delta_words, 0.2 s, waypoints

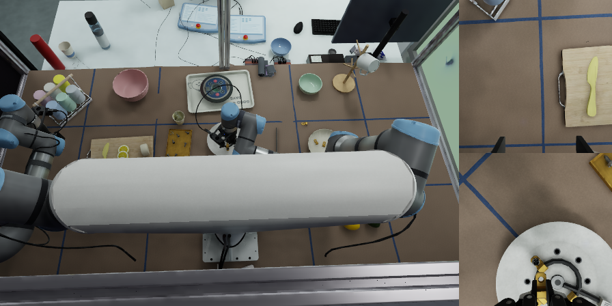R 13 1343 607, 1 100 0, -75 0 66, 15. L -808 1223 524, -2 99 -13, 100 2 -1, 88. Camera 1438, 1 93 37, 100 -1 0

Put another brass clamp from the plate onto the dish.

R left 44 down 21 near 1 tipaway 0 close 14 L open 1
